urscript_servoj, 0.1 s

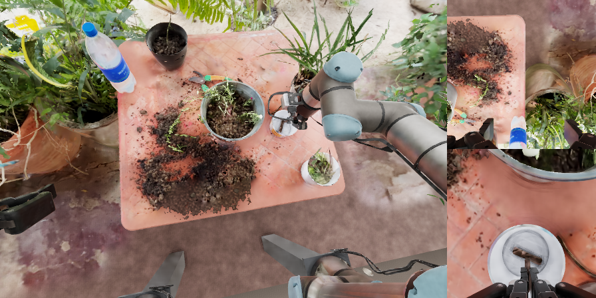R joints 79 -72 109 -126 -90 84, 558 -271 77, -1 1 -100, 100 -8 -1, 6. L joints 71 -125 112 -102 -81 -15, 376 360 413, 45 1 -89, 3 100 2, 87. Camera 315 77 773, 24 -12 -96, -16 -98 8
servoj([1.3856, -1.2595, 1.8961, -2.1999, -1.5661, 1.4724]) # right
rq_move(238) # right
servoj([1.2417, -2.1862, 1.9577, -1.7813, -1.4208, -0.2605]) # left
rq_move(2) # left

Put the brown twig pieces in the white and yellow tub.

servoj([1.3857, -1.2288, 1.9170, -2.2518, -1.5661, 1.4723]) # right
rq_move(255) # right
